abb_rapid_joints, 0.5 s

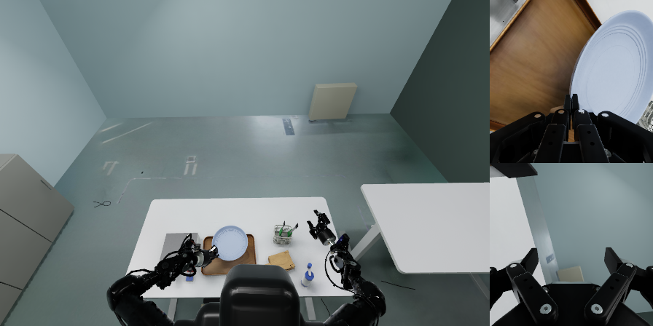R joints 38 -40 21 49 -1 26 28, 552 -349 189, 94 33 -9, 18 -25 95, 88. L joints -48 46 -14 -98 17 5 31, 382 168 81, 40 -41 -82, 57 -59 57, 4. Camera -54 -2 1239, 69 1 -72, 0 -100 -2
T_ROB_R: MoveAbsJ [37.8,-40.5,21.1,48.7,-1.1,26.1,28.0], vmax, fine, tool0;
T_ROB_R: g_MoveTo 88.4;
T_ROB_L: MoveAbsJ [-47.7,45.7,-14.4,-98.2,16.8,5.3,30.7], vmax, fine, tool0;
T_ROB_L: g_MoveTo 4.3;

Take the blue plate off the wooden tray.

T_ROB_L: MoveAbsJ [-55.2,36.0,-12.3,-84.1,9.9,10.7,31.6], vmax, fine, tool0;
T_ROB_L: g_MoveTo 0.0;
